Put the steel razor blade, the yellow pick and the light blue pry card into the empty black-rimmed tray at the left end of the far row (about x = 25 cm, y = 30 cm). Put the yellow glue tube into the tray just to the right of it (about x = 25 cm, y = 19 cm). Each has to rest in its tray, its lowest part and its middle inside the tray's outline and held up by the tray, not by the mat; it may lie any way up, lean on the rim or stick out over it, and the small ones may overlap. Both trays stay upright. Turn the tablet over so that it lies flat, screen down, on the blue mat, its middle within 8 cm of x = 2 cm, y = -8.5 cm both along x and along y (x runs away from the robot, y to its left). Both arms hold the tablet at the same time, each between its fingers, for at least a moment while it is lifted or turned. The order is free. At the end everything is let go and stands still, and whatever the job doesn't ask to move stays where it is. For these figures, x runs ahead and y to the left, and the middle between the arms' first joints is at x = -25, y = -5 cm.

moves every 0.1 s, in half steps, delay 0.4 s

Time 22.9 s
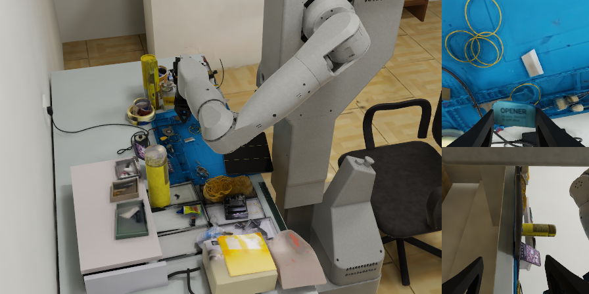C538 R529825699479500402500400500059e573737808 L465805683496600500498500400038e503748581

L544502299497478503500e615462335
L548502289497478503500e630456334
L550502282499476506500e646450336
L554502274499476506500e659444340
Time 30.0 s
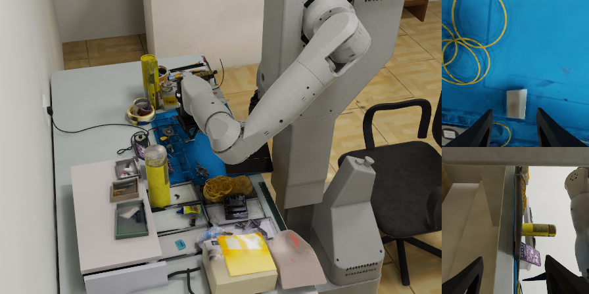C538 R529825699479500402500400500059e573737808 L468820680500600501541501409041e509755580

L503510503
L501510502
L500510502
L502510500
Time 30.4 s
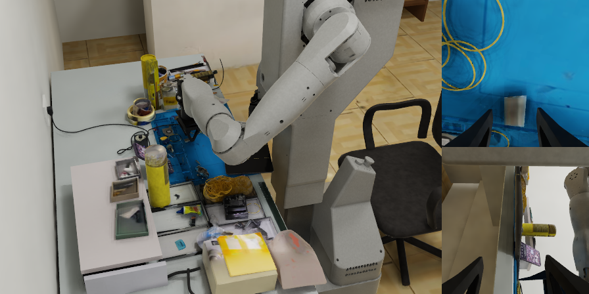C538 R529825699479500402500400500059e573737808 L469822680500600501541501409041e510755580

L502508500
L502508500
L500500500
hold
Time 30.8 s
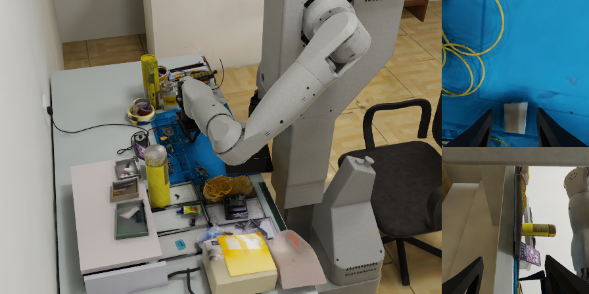C538 R529825699479500402500400500059e573737808 L469824680500600501541501409041e510756580

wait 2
L500502500
hold
L500502500500500500472
L500502500500500500472
L500502502502500500486
L500502498500500500494
L500502498500500500494
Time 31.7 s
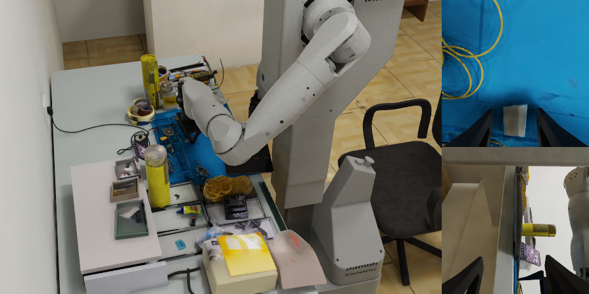C538 R529825699479500402500400500059e573737808 L469825680500600500541500409034e510756580

L502502500500500500494
L502488500500500500504
L502474500
L498458500
L496450501
L492454500
L494468499
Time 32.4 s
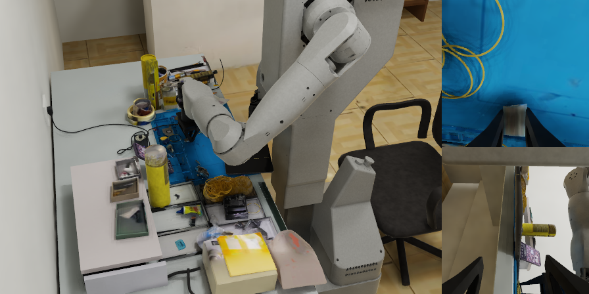C538 R529825699479500402500400500059e573737808 L469824680500600501541501409019e510756580

L499484498
L500494498
L500496498
L500494498
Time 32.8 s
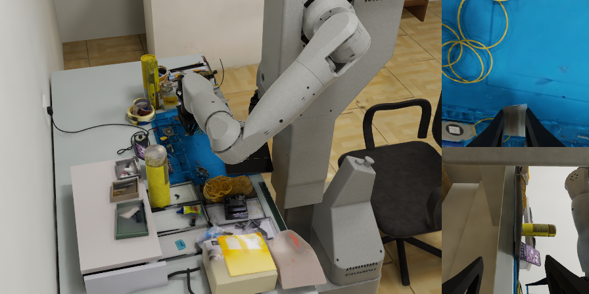C538 R529825699479500402500400500059e573737808 L469817680499600501540501408019e509754579

L500496500
hold
hold
L500484475
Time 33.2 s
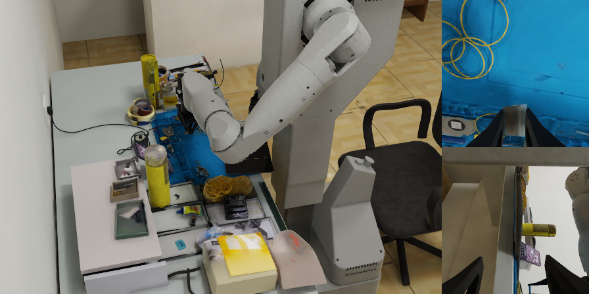C538 R529825699479500402500400500059e573737808 L469816680499600501540501409019e508753579

L502468449500498502500
L502456408
L500454383497496503500
L511468365496496501500e536450381
L516484362497496503500e548450380
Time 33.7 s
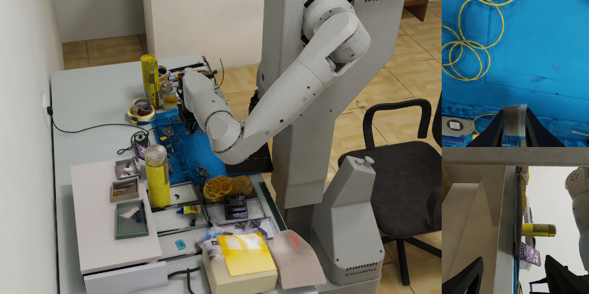C538 R529825699479500402500400500059e573737808 L470815680500600501540501408019e508753578

L521494359e564456382
L525498356499496504500e580460384
L532502347e594460385
L534502339498496501500e606456386
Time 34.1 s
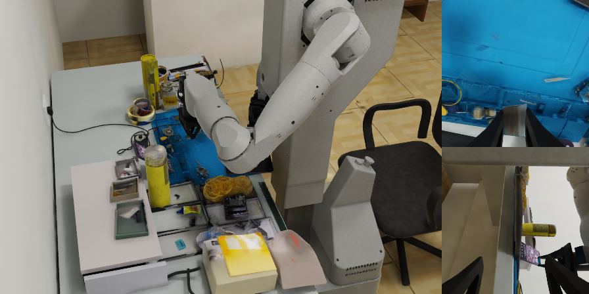C538 R529825699479500402500400500059e573737808 L471806657499600500543500410019e515746558

L533500333e616452389
L535502325497496503500e627448393
L535502319497496503500e635444397
L536502313497494503500e641438405
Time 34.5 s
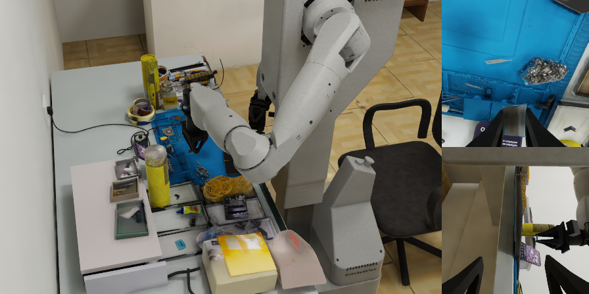C538 R529825699479500402500400500059e573737808 L476806636497600500544501410019e526739540

L527504307497494503500e641434413
L518506301497494503500e637432423
L503508297495494503500e623434436
L491512296495494503500e608440448
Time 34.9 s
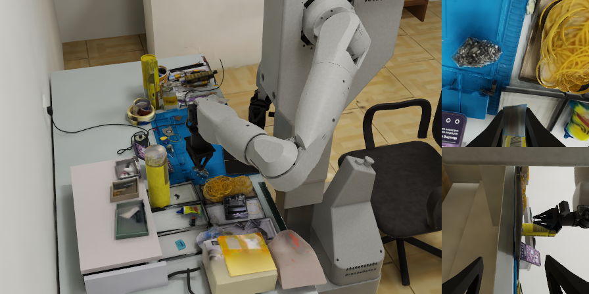C538 R529825699479500402500400500059e573737808 L480806614496600499545501411019e542732526

L477518303495494503500e583452463
L470522324495494503500e557466477
L476538381496496501500
L480554437
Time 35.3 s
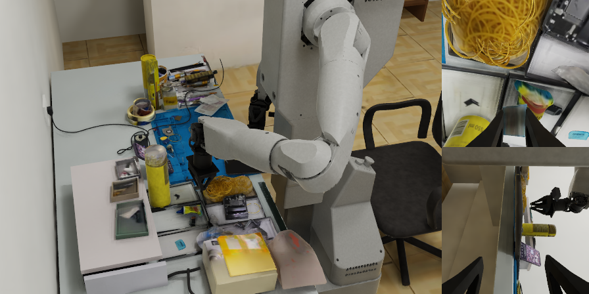C538 R529825699479500402500400500059e573737808 L481807588494600499546502411019e559724516

L488560481
L495562495
L498546500
L498532500
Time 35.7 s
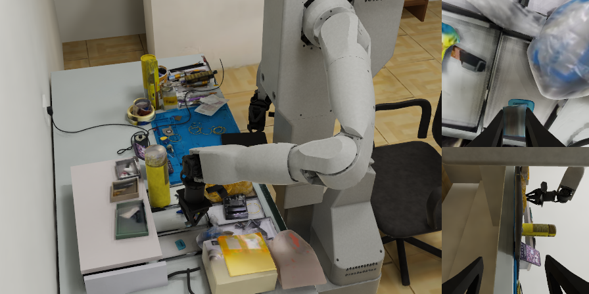C538 R529825699479500402500400500059e573737808 L475812557492600495549500413019e569718512

L498514500500500500514
L500506502500500500508
hold
hold
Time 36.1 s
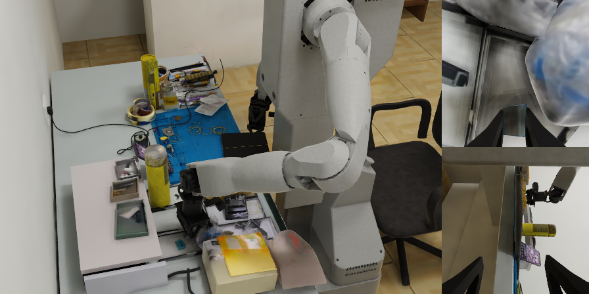C538 R529825699479500402500400500059e573737808 L474822555493600496549500413019e567722513

hold
hold
hold
hold
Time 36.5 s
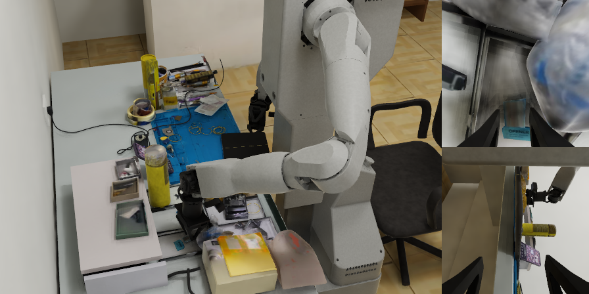C538 R529825699479500402500400500059e573737808 L474823555493600496549500413027e567722514

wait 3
L501470502
L505442505
L515418532
L516406553500502502500
L524436595502504500500
L528466618502506499500
L525486632505508497500
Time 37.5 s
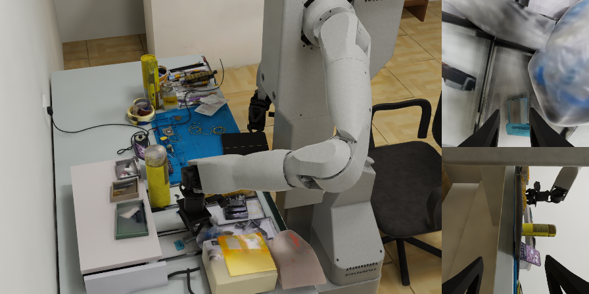C538 R529825699479500402500400500059e573737808 L476817557494600496548500412027e567721513

L522492637505508497500e455554530
L504494635503506497500e440566541
L495500637505506497500
L477504636505508497500
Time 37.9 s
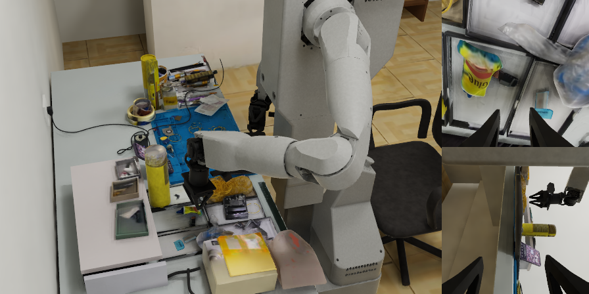C538 R529825699479500402500400500059e573737808 L479805574493600496547499412027e565721513

L460502630503508497500
L448504627501506496504e398554580
L442502634502506499500e393550589
L439502646502506499505e389546600
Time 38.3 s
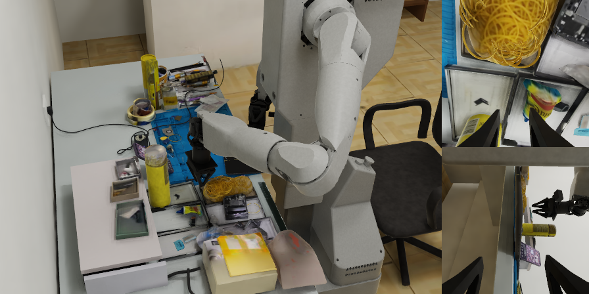C538 R529825699479500402500400500059e573737808 L480805599495600498543500410027e554731521

L438504651503506497500e384538609
L434504657503506497500e382530619
L431502662500508498500e381524629
L428500668500508498505e383516638
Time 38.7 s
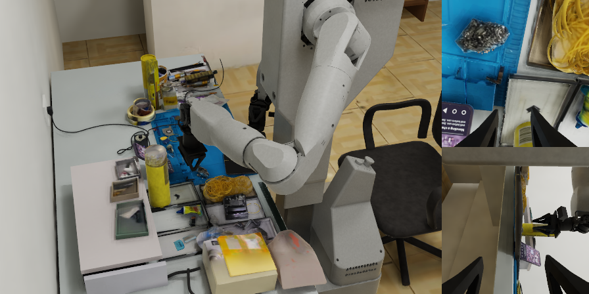C538 R529825699479500402500400500059e573737808 L472806619496600499540500409031e538740533

L426502673501508496504e385510647
L425502679503508497500e389504658
L423500685503508497500e393498667
L424510683502508499500e404496670
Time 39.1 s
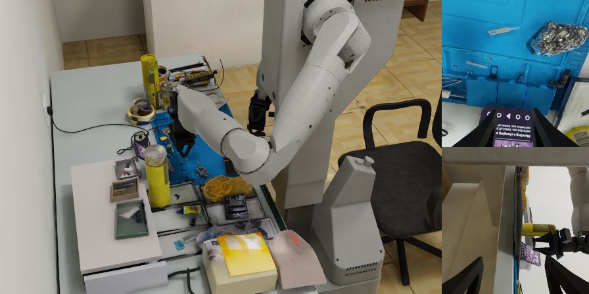C538 R529825699479500402500400500059e573737808 L463808639498600499538500407034e522745549

L427520680500508498500e416494675
L443540649500506498500e438500650
L457554617e461508624
L474552580e480510590
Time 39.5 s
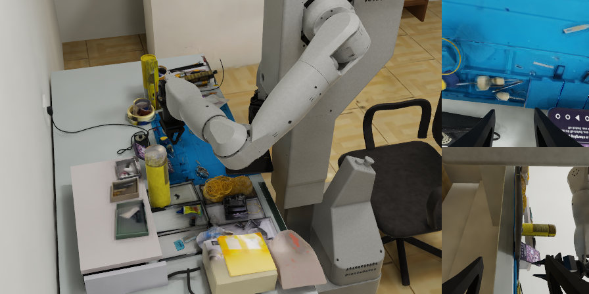C538 R529825699479500402500400500059e573737808 L453809660499600500536500407036e509747567

L489540545e493512552
L501520515
L499506496
L498502493
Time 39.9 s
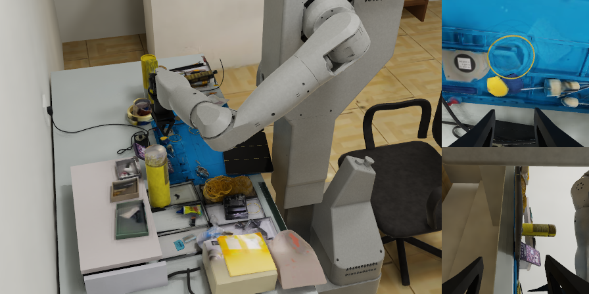C538 R529825699479500402500400500059e573737808 L445814677500600500534500406036e501747584

L497498495
L497498497
hold
hold
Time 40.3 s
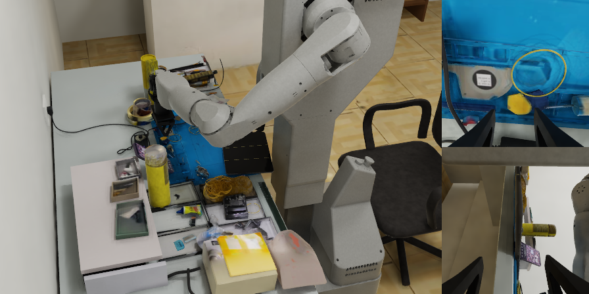C538 R529825699479500402500400500059e573737808 L445819684501600501533500405036e500749592

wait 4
L500506502500500500486
L498512501500500500486
L499510504502500500494
L500512506500500500486
L502514507500502500486
L502512507500502500495
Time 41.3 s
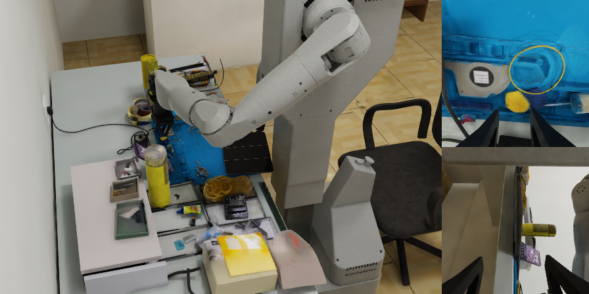C538 R529825699479500402500400500059e573737808 L444819683501600500533500406029e500748591

L505510505
L503510505
L503512505
L505512505e511516507
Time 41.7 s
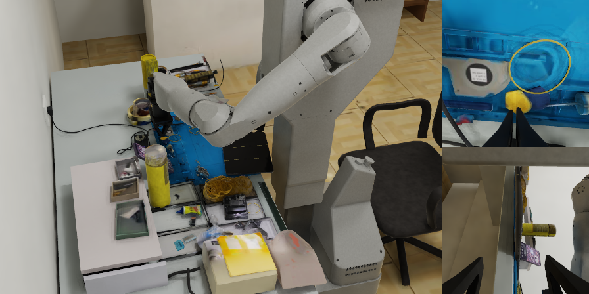C538 R529825699479500402500400500059e573737808 L443822683500600500533500406003e500749592

L505510505e511516507
L507512506
L505510503
L505512503
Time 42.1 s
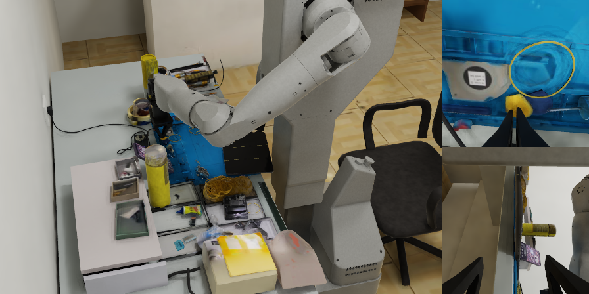C538 R529825699479500402500400500059e573737808 L443823683500600500533500405004e500749593

L500500500
hold
hold
hold
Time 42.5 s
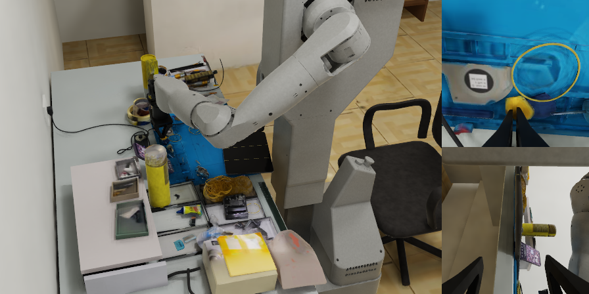C538 R529825699479500402500400500059e573737808 L443824683500600500533501405004e501751594

L501504502
L498506501
L490506498
L484506496
L481506495
L481506493
L487506493
L493506494
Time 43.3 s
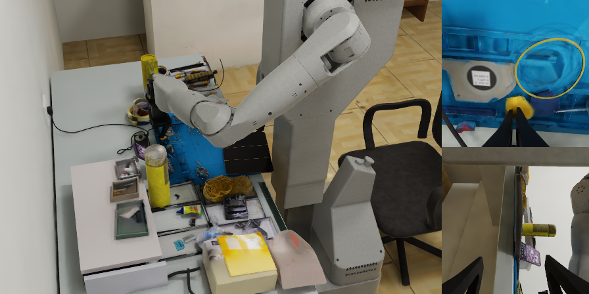C538 R529825699479500402500400500059e573737808 L441824684500600500532500405004e501751595

L499492498
L500478498
L503478497500500502517
L505482497502500500517
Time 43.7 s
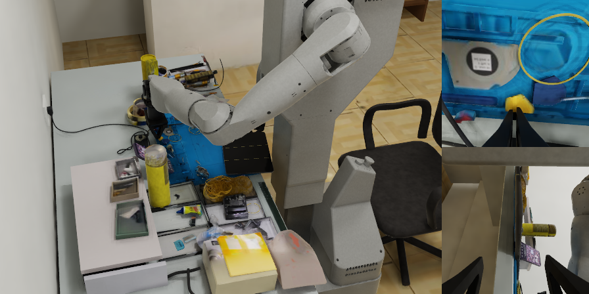C538 R529825699479500402500400500059e573737808 L438824683500600501532501405004e500750596

L506486500502500500522
L509490498500498500515
L506492500500498500513
L506494501500500500507
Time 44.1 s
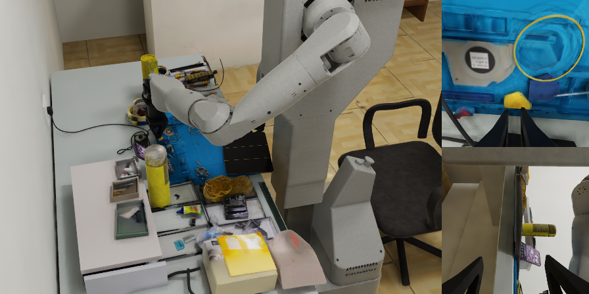C538 R529825699479500402500400500059e573737808 L439823682500600500532500405012e500749595

L502496500
hold
hold
hold
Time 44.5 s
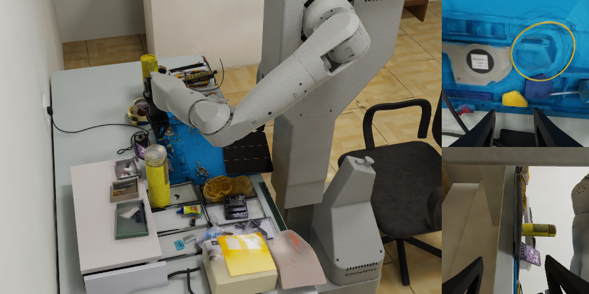C538 R529825699479500402500400500059e573737808 L440821682500600500532500405037e500749593

L500504502
L500510502
L499512504
L497514503
L500516508
L502514507
L503514505
L501512502
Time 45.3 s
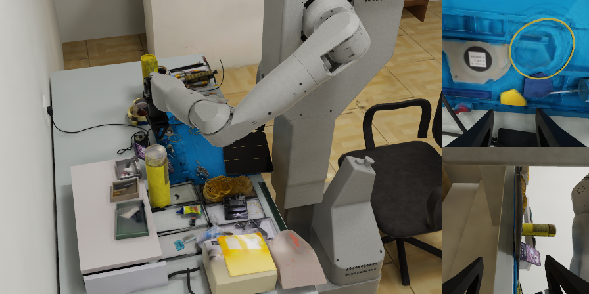C538 R529825699479500402500400500059e573737808 L439821681500600500533500406039e500749593

L501512502
L503512505
L503512505
L503510505
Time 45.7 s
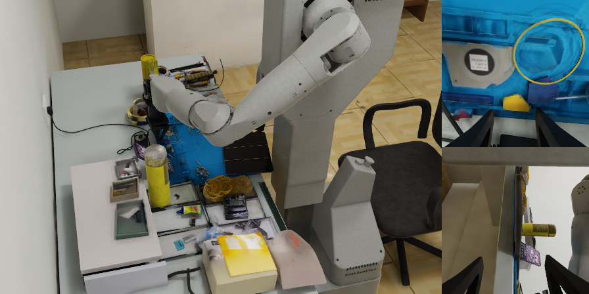C538 R529825699479500402500400500059e573737808 L439823682500600500533500406039e500750594

L503510503
L503514503
L500500500
hold
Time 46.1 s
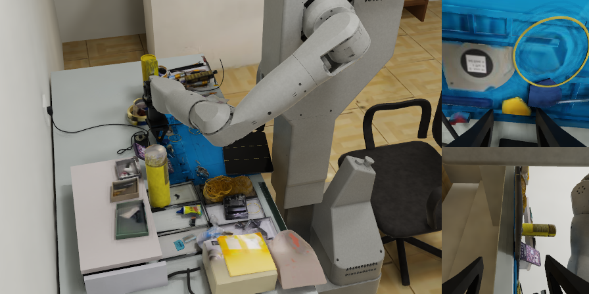C538 R529825699479500402500400500059e573737808 L439825682500600500533500406039e500750595

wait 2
L500504502
L500504502
L501504502500500500480
L500504500500500500480
L500502502500500500490
L500504498498500500494
L500504498498500500494
L500504498500500500494
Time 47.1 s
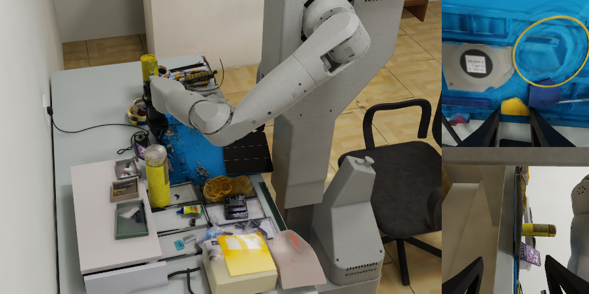C538 R529825699479500402500400500059e573737808 L439825682500600500533500405027e500750595

L500488498500500500504
L502474500
L500460498
L498450500
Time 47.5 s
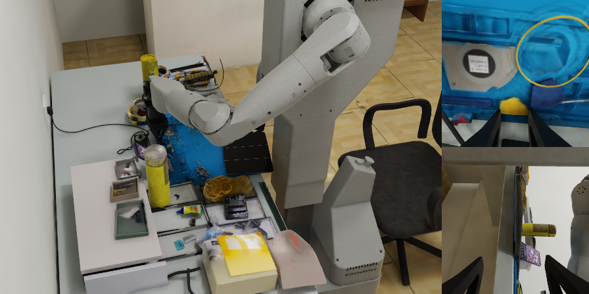C538 R529825699479500402500400500059e573737808 L439825682500600500533500405025e500750595

L494454500
L492464500
L498482500
L500490500
L500494500
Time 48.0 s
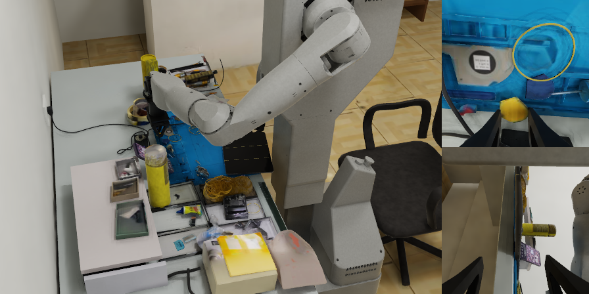C538 R529825699479500402500400500059e573737808 L440819682500600500532500405025e500749594

L500494500
L500494500
L500494500
hold
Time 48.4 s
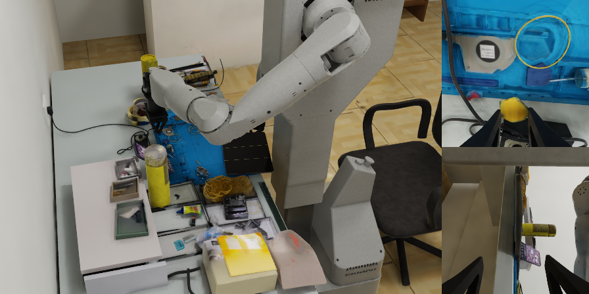C538 R529825699479500402500400500059e573737808 L439816682499600500532500405025e499747593

hold
hold
hold
L521486482500498500500
L542472465
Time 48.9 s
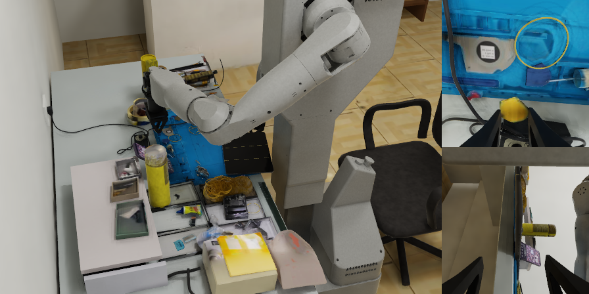C538 R529825699479500402500400500059e573737808 L439816682500600500532500405025e499747592

L564462433500496502500
L574460409497494503500
L573470386498494501500e539472369
L569482373500494502500e546464363
L559490360497494503500e559464362
L556494347499494504500e576466360
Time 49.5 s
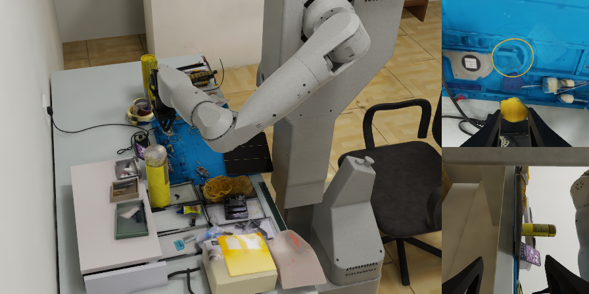C538 R529825699479500402500400500059e573737808 L448809675499600500534501406025e502747581

L558498339499494504500e590466360
L564502333498494501500e605466359
L568502323497494503500e619462361
L570502317497494503500e633456362
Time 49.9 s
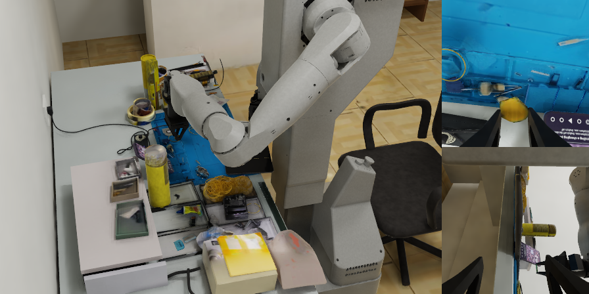C538 R529825699479500402500400500059e573737808 L459806656498600499537500407025e510743560

L578504309498492501500e649452364
L582502302498492501500e663446367
L579502291497492503500e674438372
L573502287499492504500e678430381
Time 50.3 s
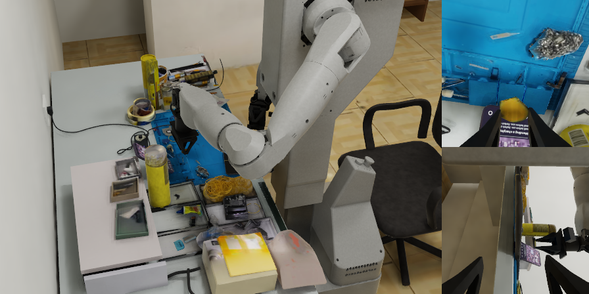C538 R529825699479500402500400500059e573737808 L466805638497600499539500408025e520739544

L560500323497494503500e647440407
L549504312497494503500e647434415
L538506303497492503500e642432426
L516508294498492501500e626434439
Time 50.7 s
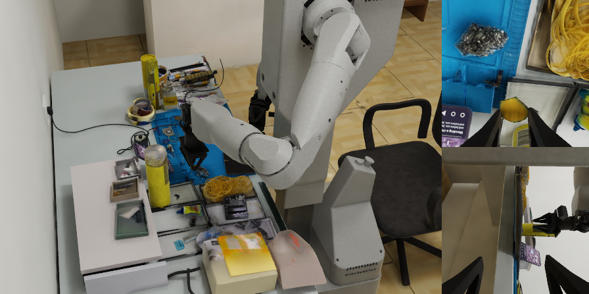C538 R529825699479500402500400500059e573737808 L474806617496600498542500409025e536734529

L499512289498492501500e609440451
L479516293495492503500e585452465
L471520307493490502500e559466479
L478538371496492499500
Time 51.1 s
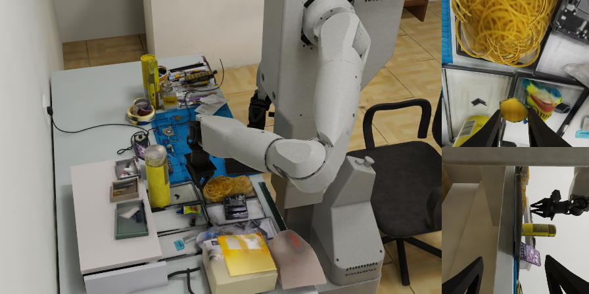C538 R529825699479500402500400500059e573737808 L480806592494600499544501410025e556725517

L482554430
L489562479
L494564490
L498550500
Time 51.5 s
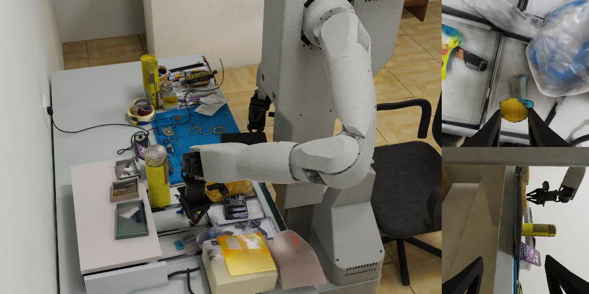C538 R529825699479500402500400500059e573737808 L475809554492600495549500413025e570718511

L500536502
L500518502500502500514
L500506500500500502508
hold
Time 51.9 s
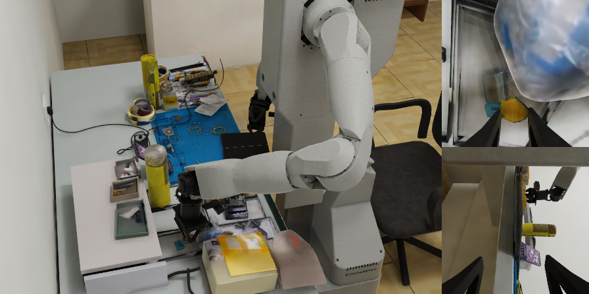C538 R529825699479500402500400500059e573737808 L473820548493600496549500413025e569720512

hold
hold
hold
hold
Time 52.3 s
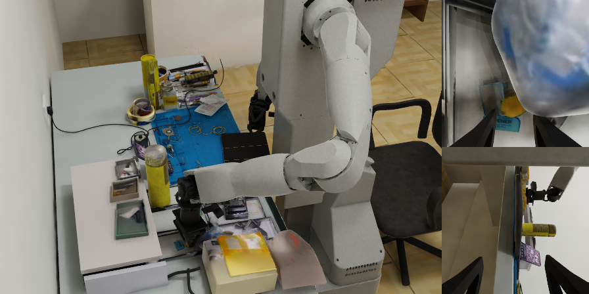C538 R529825699479500402500400500059e573737808 L473823549493600496549501413034e568722513

hold
hold
hold
hold
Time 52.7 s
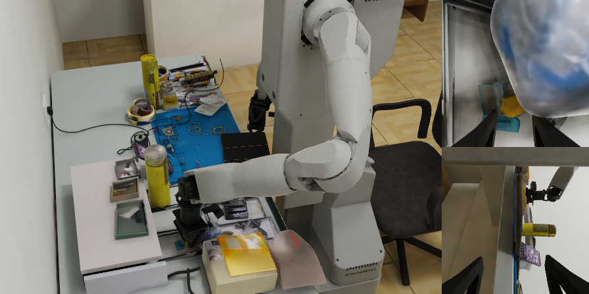C538 R529825699479500402500400500059e573738808 L473823549492600496549501413033e568721513

R496498483500500500492 L502470500
R492496465500500500492 L506440501
R489490444500500502484 L516406510504502501500
R483488434498500501488 L517384516507502504500
R484490440498500501488 L529404534528504511507
R485494451498500501494 L538432546547508518507
R490496467498500501493 L555454551553508517510
R492498475 L568464552552508515507
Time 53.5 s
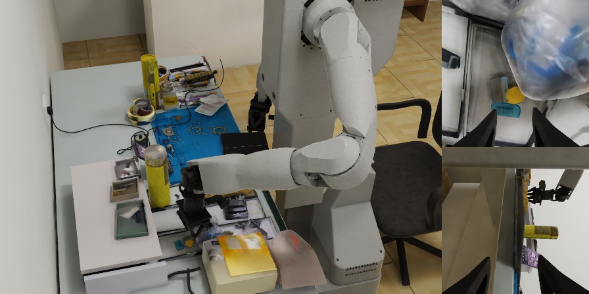C538 R528825692479501402500400499042e574740806 L476811551493600499548502412033e573717511

R497498487 L564464557552510515510
R500498494 L563466561551510517508
R499498498500498500470 L567476562551510517507
R500498498500498500470 L576482566554510515500
